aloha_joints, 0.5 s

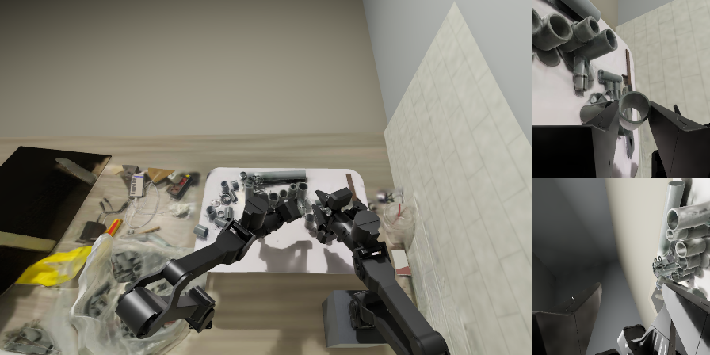R joints 14 44 17 15 -17 100, 281 -107 180, 84 51 -20, -29 9 -95, 54. L joints -39 75 30 20 12 -64, 274 -37 125, 56 -71 -42, -4 -53 85, 22. Camera -114 30 914, 54 1 -84, 0 -100 -2
[-0.681, 1.316, 0.520, 0.352, 0.203, -1.113, 0.26, 0.249, 0.767, 0.291, 0.262, -0.298, 1.740, 0.63]

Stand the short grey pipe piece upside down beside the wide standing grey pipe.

[-0.657, 1.266, 0.489, 0.394, 0.238, -1.306, 0.20, 0.261, 0.755, 0.284, 0.256, -0.305, 1.739, 0.63]
